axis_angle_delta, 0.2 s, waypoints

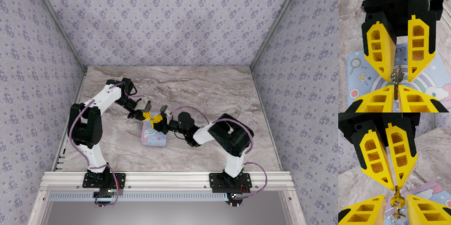R 267 71 128, 33 93 -12, 89 -35 -30, 21. L 280 97 138, -26 -73 -63, -95 29 6, 4. Camera -164 -8 945, 50 0 -86, 0 -100 0

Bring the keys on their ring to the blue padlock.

right rotation: -0.70 0.71 -0.03 0.7; gripper: 1.6
left rotation: 0.22 0.97 0.01 0.2; gripper: 0.1
